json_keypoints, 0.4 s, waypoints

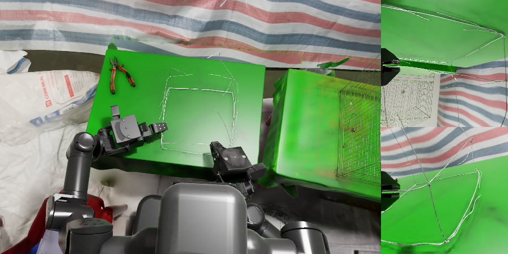R 362 -64 107, 82 34 -46, -53 13 -84, 3. L 436 130 85, 35 -92 -19, 7 -18 98, 3. Camera 59 12 1246, 31 1 -95, 2 -100 -1
{"right": {"points": [263.8, -105.0, 162.6, 368.1, -65.7, 116.7, 356.0, -62.6, 97.5]}, "left": {"points": [393.7, 239.6, 108.1, 436.8, 127.6, 96.3, 435.2, 131.7, 73.8]}}

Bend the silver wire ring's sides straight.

{"right": {"points": [263.5, -97.0, 157.1, 367.6, -63.3, 106.9, 357.3, -62.8, 89.8]}, "left": {"points": [393.3, 239.3, 107.2, 436.2, 127.6, 93.9, 434.7, 131.2, 74.2]}}
